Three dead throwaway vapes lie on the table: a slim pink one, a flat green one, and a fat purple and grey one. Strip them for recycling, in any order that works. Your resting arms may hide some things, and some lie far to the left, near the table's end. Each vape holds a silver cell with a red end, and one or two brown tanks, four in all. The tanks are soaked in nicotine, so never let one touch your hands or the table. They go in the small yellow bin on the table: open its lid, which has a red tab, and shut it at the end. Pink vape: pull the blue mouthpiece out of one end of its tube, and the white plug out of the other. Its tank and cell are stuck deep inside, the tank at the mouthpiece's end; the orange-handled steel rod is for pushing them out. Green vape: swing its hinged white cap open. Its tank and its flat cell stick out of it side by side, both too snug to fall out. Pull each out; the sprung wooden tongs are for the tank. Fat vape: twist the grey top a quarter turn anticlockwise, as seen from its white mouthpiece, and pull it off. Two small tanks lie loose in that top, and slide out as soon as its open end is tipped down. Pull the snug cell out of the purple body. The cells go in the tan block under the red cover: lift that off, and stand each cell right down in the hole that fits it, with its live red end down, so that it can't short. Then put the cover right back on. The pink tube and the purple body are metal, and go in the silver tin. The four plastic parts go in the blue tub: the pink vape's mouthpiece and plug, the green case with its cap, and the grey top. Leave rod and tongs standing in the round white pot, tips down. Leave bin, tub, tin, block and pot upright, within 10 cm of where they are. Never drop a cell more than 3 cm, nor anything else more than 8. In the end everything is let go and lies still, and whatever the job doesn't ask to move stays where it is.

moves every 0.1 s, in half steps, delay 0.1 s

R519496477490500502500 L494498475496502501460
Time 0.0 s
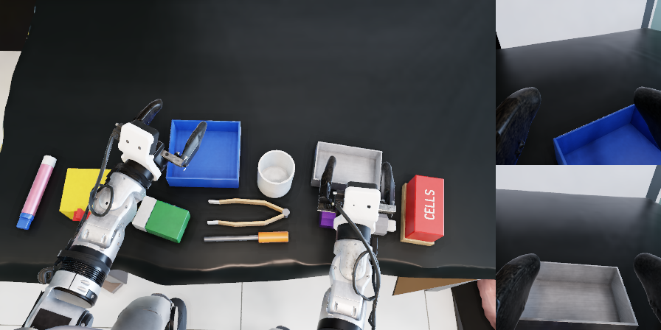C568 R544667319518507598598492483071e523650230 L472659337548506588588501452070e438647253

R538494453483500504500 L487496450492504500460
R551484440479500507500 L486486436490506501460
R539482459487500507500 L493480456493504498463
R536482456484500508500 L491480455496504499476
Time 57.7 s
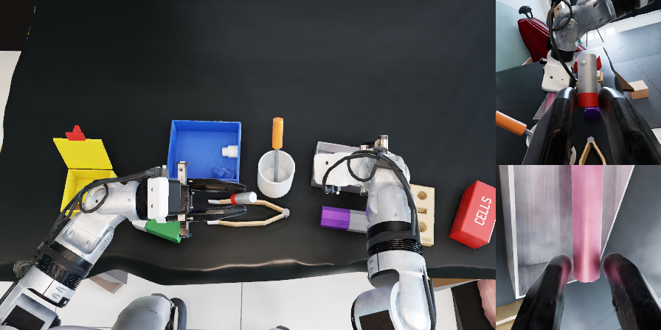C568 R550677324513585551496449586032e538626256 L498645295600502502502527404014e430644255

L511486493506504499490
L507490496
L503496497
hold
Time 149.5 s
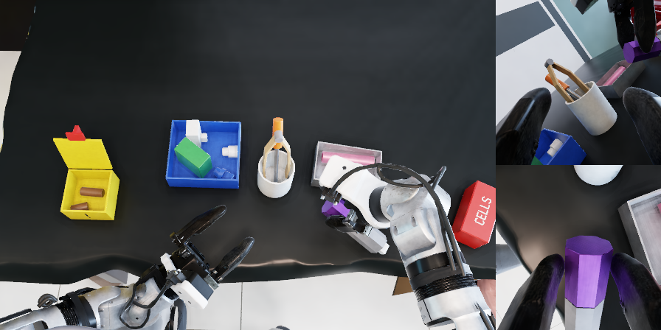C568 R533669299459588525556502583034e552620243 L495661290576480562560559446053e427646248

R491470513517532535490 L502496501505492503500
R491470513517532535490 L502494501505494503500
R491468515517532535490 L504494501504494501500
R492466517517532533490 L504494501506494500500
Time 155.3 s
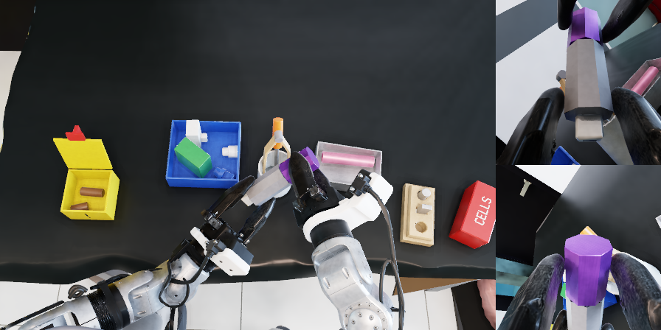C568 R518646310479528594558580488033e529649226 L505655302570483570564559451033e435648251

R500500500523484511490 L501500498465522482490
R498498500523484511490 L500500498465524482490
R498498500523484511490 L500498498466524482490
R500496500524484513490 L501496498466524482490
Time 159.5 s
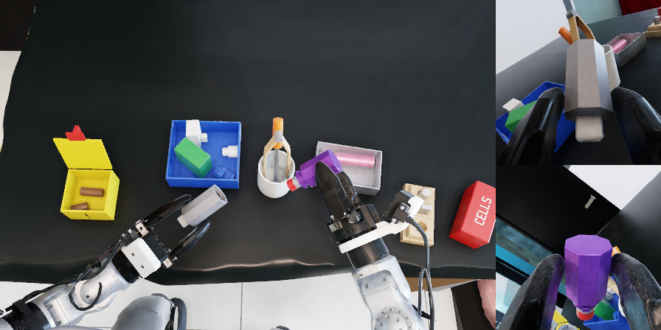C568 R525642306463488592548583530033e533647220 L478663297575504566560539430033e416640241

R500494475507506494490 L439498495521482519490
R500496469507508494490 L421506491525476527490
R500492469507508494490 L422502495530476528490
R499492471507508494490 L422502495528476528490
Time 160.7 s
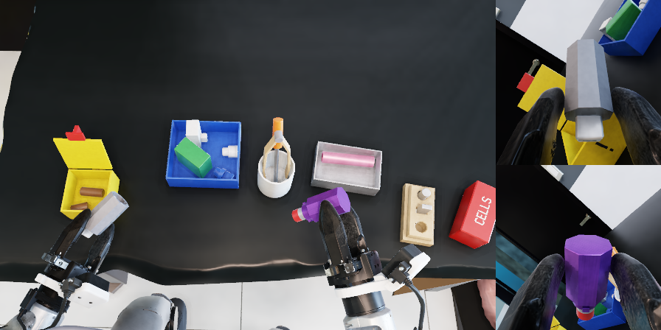C568 R526639293476482595557576529033e526647205 L439666295533500594547587483033e409632227

R495502497 L428508510517466533490
R495502497 L435508512517466533490
R493504498 L439508513515468533490
R495504497 L453506510503476536490
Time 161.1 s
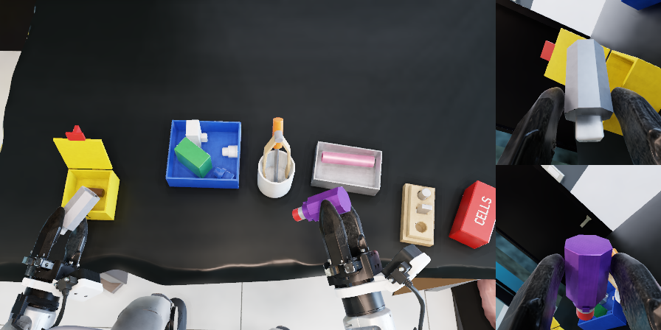C568 R526639293476482595558576529033e525647205 L430667297517496598535594498033e411633225

R495502497 L467502508493484537490
R496500499 L483496504483494537490
L490496502476498537490
L494494501473500538490
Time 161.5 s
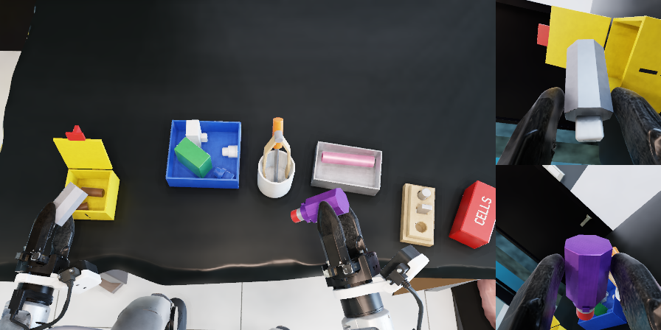C568 R525639293476482595558576529033e525647205 L427668298512510599511599488033e409630224

L497492503473498538490
L497490503474500537490
L497490505474500536490
L497490505472502536490
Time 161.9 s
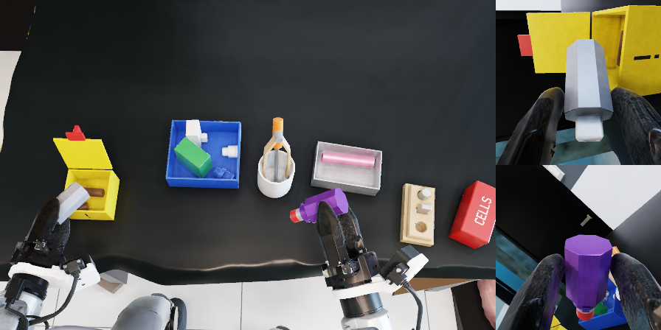C568 R525639293476482595558576529033e525647205 L427667300510530595490595471033e406625224

L499490504472504536490
L499490504472504536490e486482518
L500490506472504534490e487484524
L501486510473506534490
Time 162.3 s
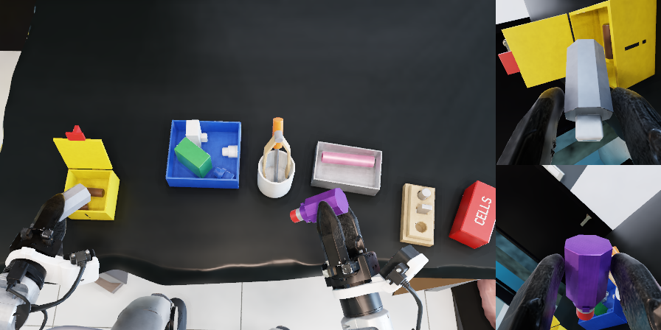C568 R525639293476482595558576529033e525647205 L428667300506548588472585455033e403622228

L499484513474506536490
L500486508473504534490
L500488506473504532490
L497492503481502521490
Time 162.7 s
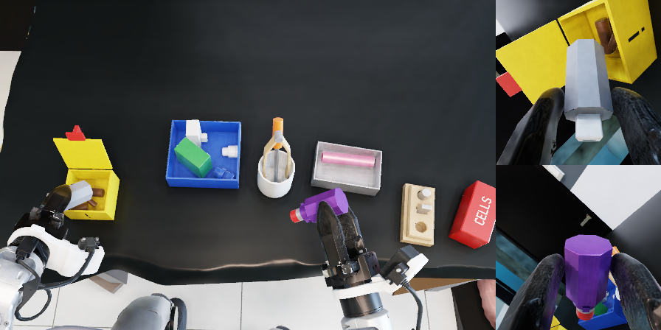C568 R525639293476482595558576529033e525647205 L429664302499563578453569444033e401619236

L499492502481502521490
L499492504479504524490
L500490508483506523490
L496498501491502513490
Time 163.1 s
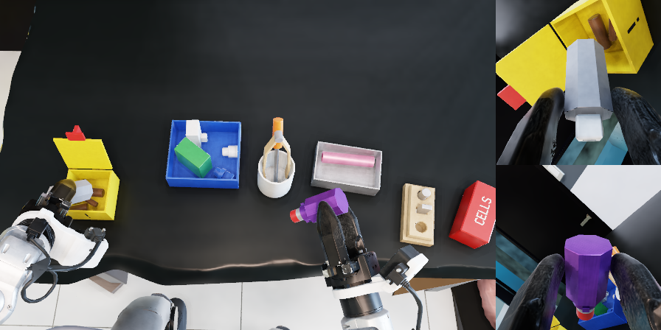C568 R525639293476482595558576529033e525647205 L430663303493572569443554438033e401617243

L496500499497498505490
L494498501
L495496503
L495494505
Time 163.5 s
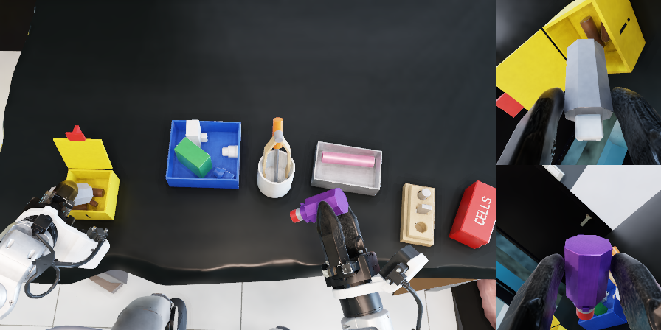C568 R525639293476482595558576529033e525647205 L430663303492573568442552437033e401617244

L495494505
L495494503
L497496503
L499496502
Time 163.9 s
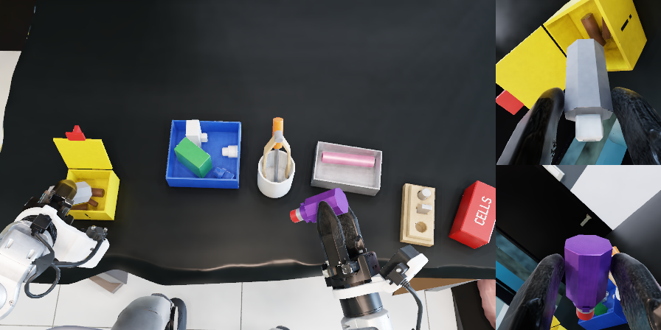C568 R525639293476482595558576529033e525647205 L429663303491572568443552437033e401617244

hold
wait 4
L497474503498500492490
L495448505496498483490
L496448509490498468490
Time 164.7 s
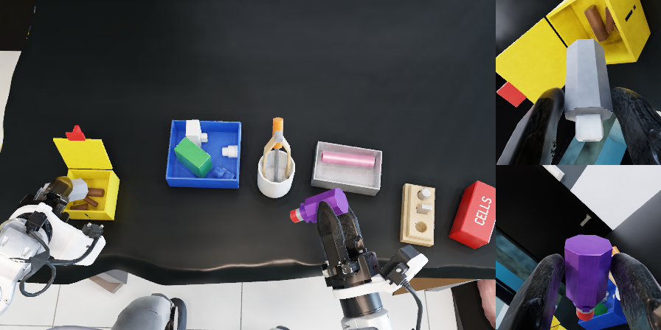C568 R525639293476482595558576529033e525647205 L427658303494574567446554436033e400612243

L502458516489496457490
L502462522490494453490
L502460524492494452490
L503464520490494453490
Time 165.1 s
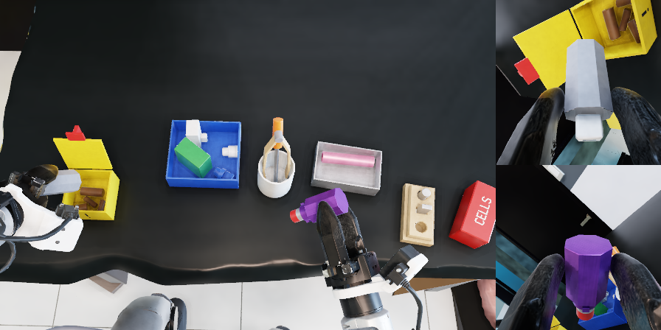C568 R525639293476482595558576529033e525647205 L427651306512577562463561430033e398608240

L504468516488494453490
L507472511486494454490
L511472510486494452490
L515474509486494452490
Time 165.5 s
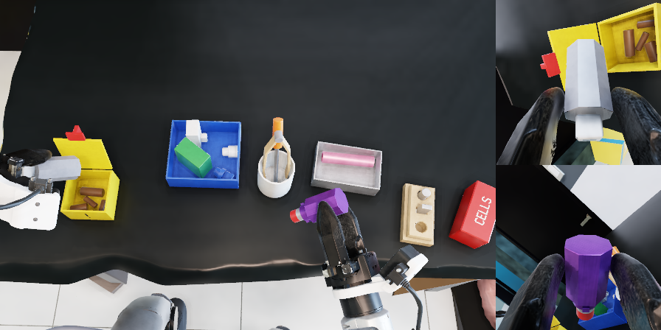C568 R525639293476482595558576529033e525647205 L429647308530576557481563425033e399609240

L517474508486492452490
L520476505484492453490
L524476504484492453490
L515486502490496468490
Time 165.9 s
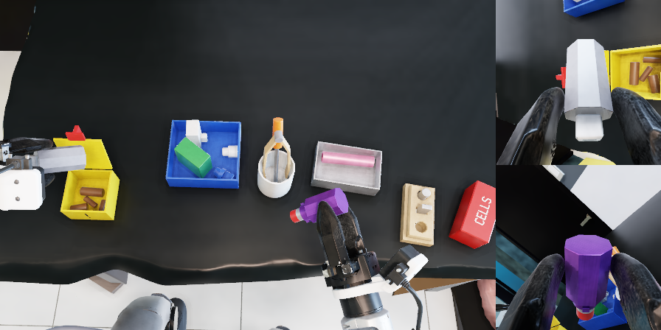C568 R525639293476482595558576529033e525647205 L432643310546571553498560420033e399611241

L506496500494498483490
L502498500498498492490
L500496500499498494490
L500496500499498494490
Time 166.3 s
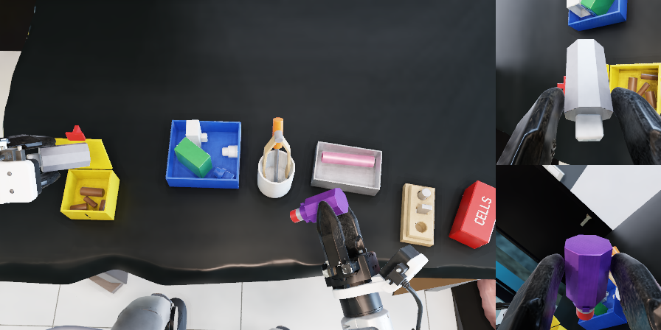C568 R525639293476482595558576529033e525647205 L433642310549570552502558419033e399612242

L500496500
hold
hold
hold
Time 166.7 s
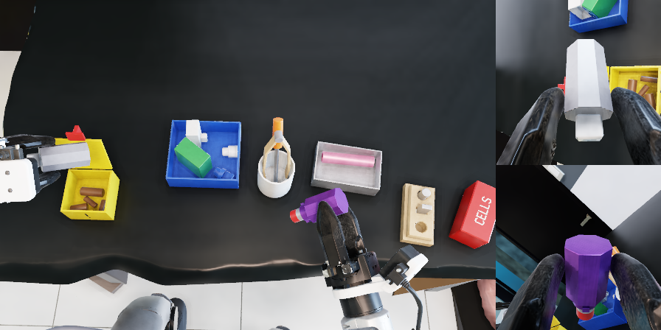C568 R525639293476482595558576529033e525647205 L433642310550569552504558419033e399612242

hold
hold
L522498480496490493490
L543496458493480487490
L549490457495478487490
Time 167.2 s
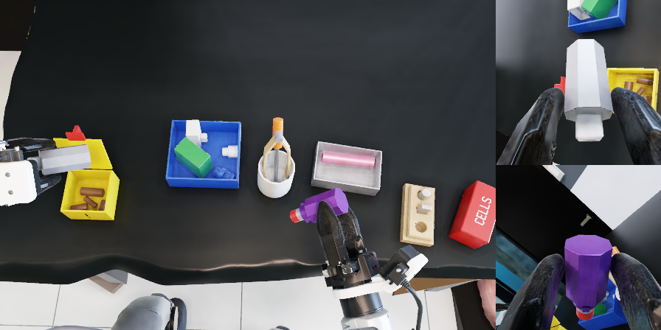C568 R525639293476482595558576529033e525647205 L436643306550569552511555417033e399613240

L553486464496474484490
L557492465493468481490
L560500468488466478490
L557508473484464479490
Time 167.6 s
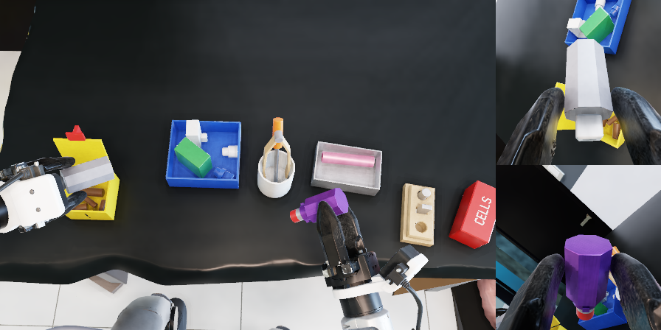C568 R525639293476482595558576529033e525647205 L447639301548563561535549420033e400615239

L552518485482464480490
L547528490479464481490
L541536500477464481490
L541536508476464479490
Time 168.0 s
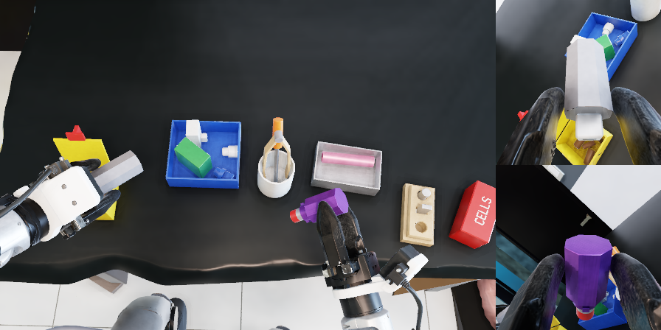C568 R525639293476482595558576529033e525647205 L456639302544560567557539427033e403619248

L537544517475466482490
L535548522476466486490e545538555
L536550536484466487490e544530544
L543546547490464484490
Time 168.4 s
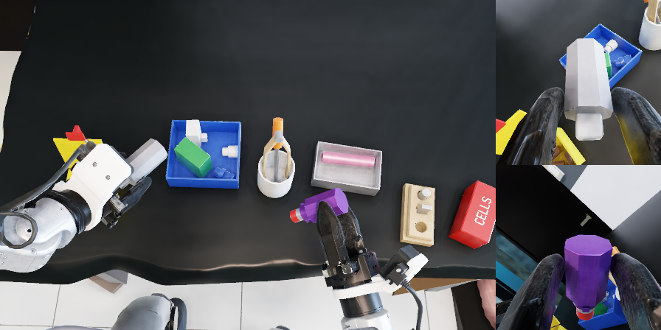C568 R525639293476482595558576529033e525647205 L463644308538562569575523439033e411629259

L529532534496474491490
L526528539499474494490
L533528547502470493490
L533522541504476491490
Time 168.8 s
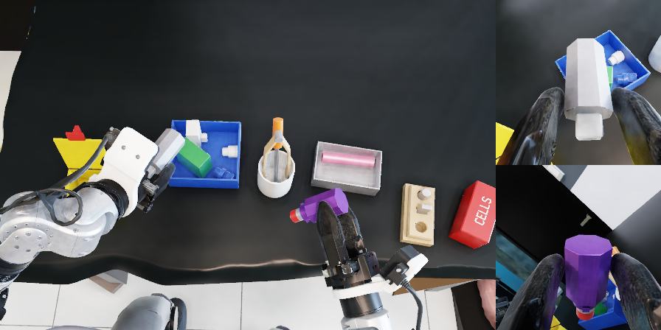C568 R525639293476482595558576529033e525647205 L470651316529561574588512455033e421635263

L531526542504474493490
L539526548506470490490
L537518540504478493490
L538520538507474494490
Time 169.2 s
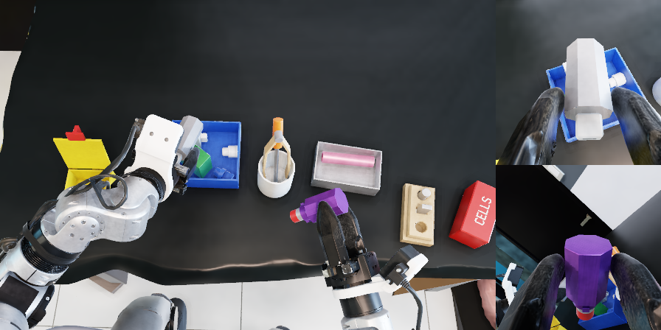C568 R525639293476482595558576529033e525647205 L476656323520560578595506471033e432640265

L551524537506470492490
L548518527506478492490
L536522522507480496490
L546528517509480494490
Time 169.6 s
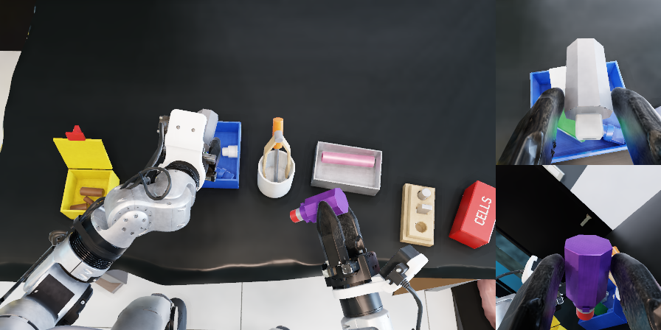C568 R525639293476482595558576529033e525647205 L482662327510559580599501487033e442642265

L544544511509486494490
L525552508510496499490
L514528505509502502490
L514510498505506505490
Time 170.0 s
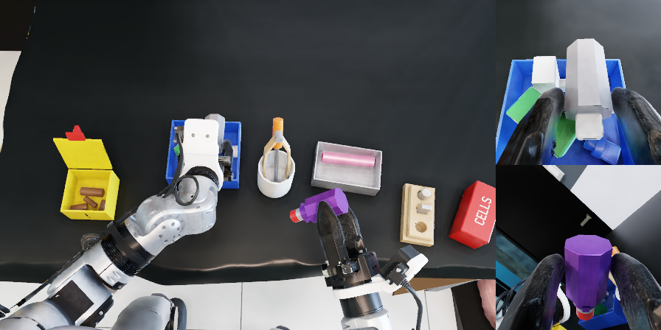C568 R525639293476482595558576529033e525647205 L484671329505559581600499495033e446643263

L518492498507506502514
L520488497506508500511
L520488497506508500507
L520488497504508501500
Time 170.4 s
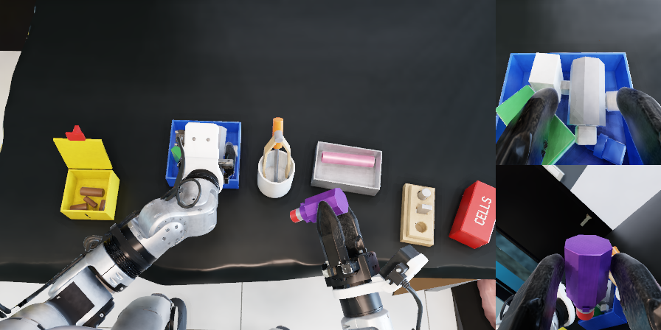C568 R525639293476482595558576529033e525647205 L484671329506558581600499494043e446644263

L516488498504506501500
L513490501
L508458490512514497500
L505428480519526493500
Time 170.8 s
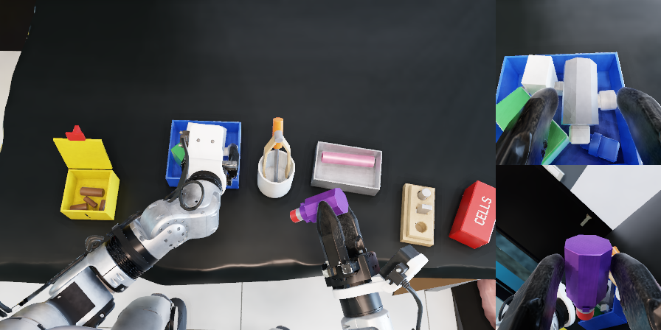C568 R525639293476482595558576529033e525647205 L486667328510554584599500488043e443644262

L512428466524536490500
L520446458522540488500
L526460456522540488500
L525462459524538488500
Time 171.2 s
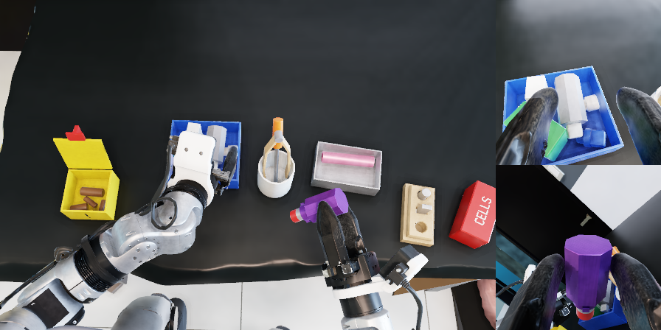C568 R525639293476482595558576529033e525647205 L488659322530543585595498467043e435644260

L528468456524538488490
L528470456526536489490
L530472455526536489494
L527476454526536487500
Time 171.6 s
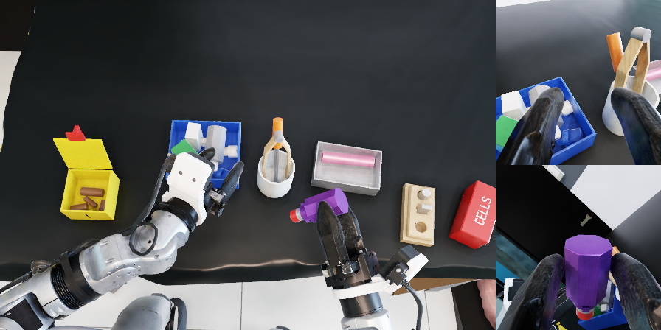C568 R525639293476482595558576529033e525647205 L493654314552528581584499446034e428643257

L529480453524536488500
L531482453524536490500
L531488453525536492500
L529492453525536492500
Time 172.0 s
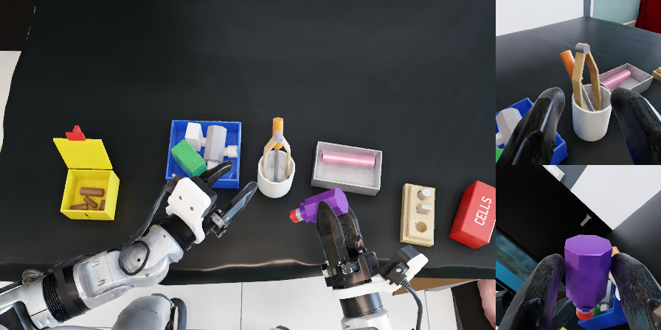C568 R525639293476482595558576529033e525647205 L499651305571512569569503428033e425642255

L529494453522536490500
L531496453522536490500
L530498457521532493500
L528498464519528493500
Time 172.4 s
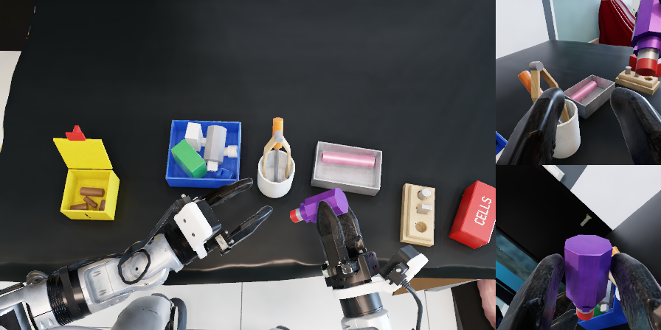C568 R525639293476482595558576529033e525647205 L505649296586499552552510415033e425642255

L521500470515522494500
L510502483509512496500
L507502488508510498500
L508502490506510499500
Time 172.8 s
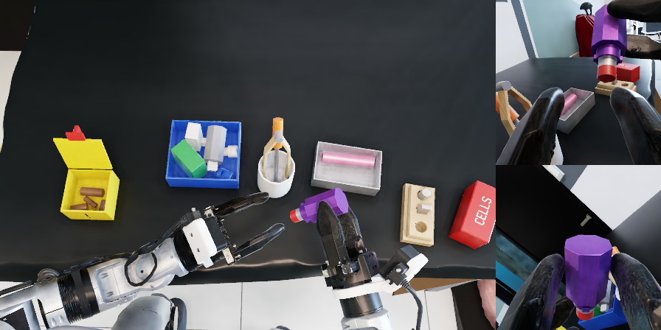C568 R525639293476482595558576529033e525647205 L509649292591493540541517410033e427643256

L510502489506510499500
L508502490505508497500
L508502492505508497500
L508502492505508497500
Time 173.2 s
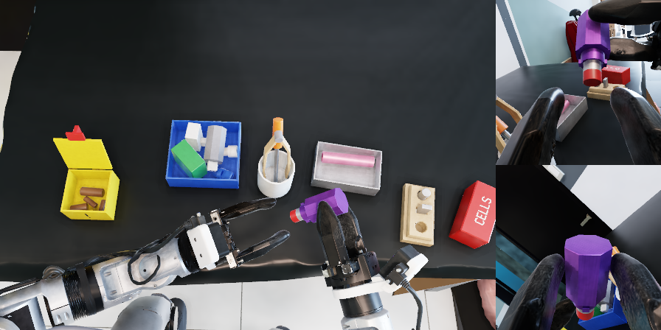C568 R525639293476482595558576529033e525647205 L511649289593490534536520409033e428643257

L507502494504506499500
hold
L498502500
L497502503
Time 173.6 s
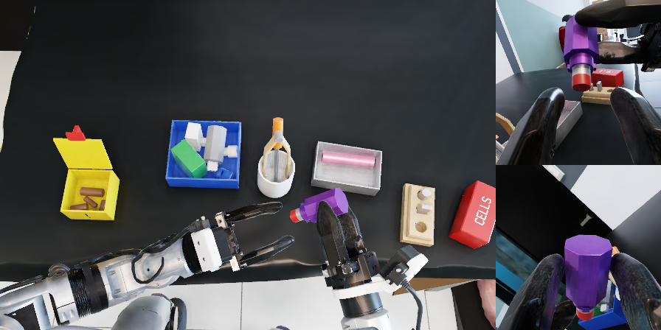C568 R525639293476482595558576529033e525647205 L512649288595489531532522408033e429643257

L497502505
L497502505
L495502505
L495502505
L497502503
L499502502
hold
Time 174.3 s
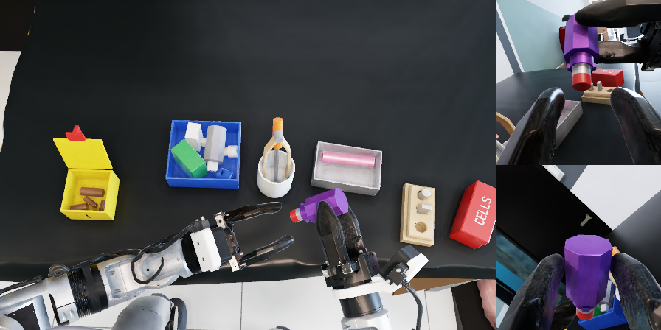C568 R525639293476482595558576529033e525647205 L512649288594489531533521408033e430643257

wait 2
L510498506
L521494511502502500500
L531494515
L533496514
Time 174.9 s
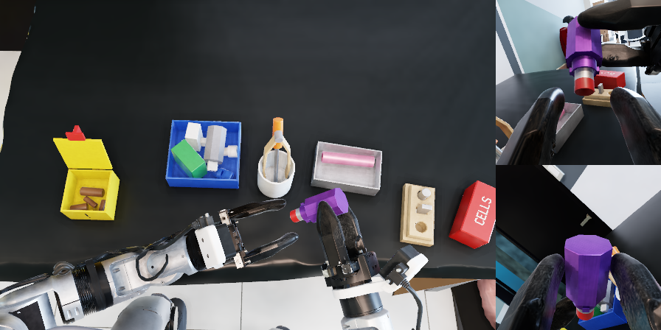C568 R525639293476482595558576529033e525647205 L515648290594487530533522408033e432644259

L521498509
L508500506
L502500501500500502474
L502500501502502501474
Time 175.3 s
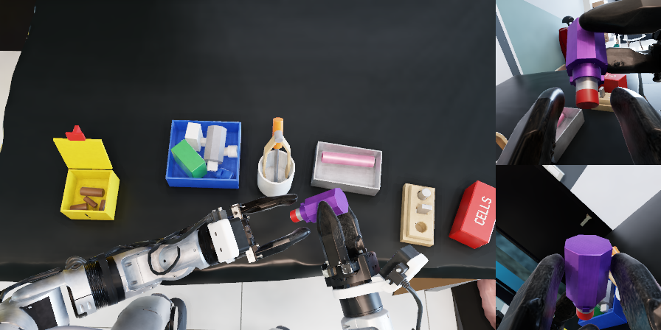C568 R525639293476482595558576529033e525647205 L517648291594488531533521408019e434644260

L502498501502502501487
L502498500502502500492
L500498500500500500492
L500498500500500500492
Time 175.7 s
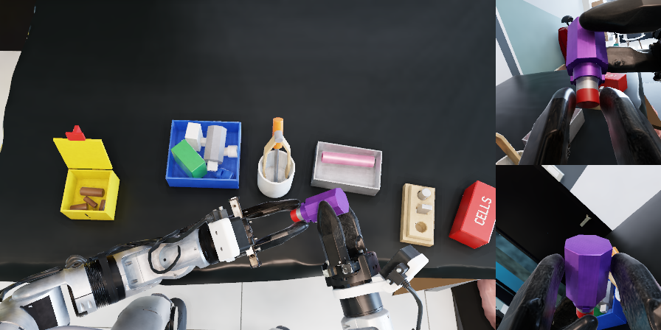C568 R526639293476482595558576529033e526647205 L517648291595488530532522408017e434644260

R506494500 L496502499
R515488500 L491506498
R521484503 L487510497
R528480503 L483516498
R536476505501506498490 L482522501
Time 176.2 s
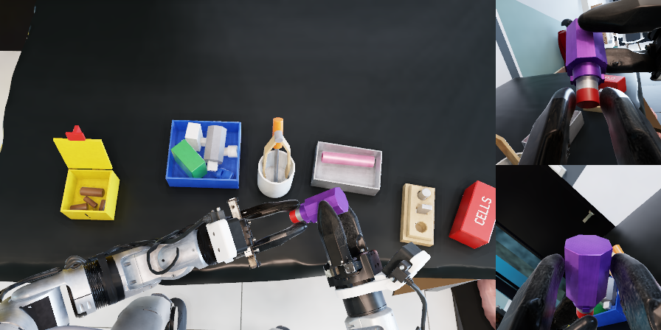C568 R527638293474482595557577530033e528647206 L516648290595487530532522408017e434644259

R532478504 L484518500
R537476507 L484516502502498501490
R540478511498504500490 L482514502504496501490
R544504534486510502490 L484506502508496500490
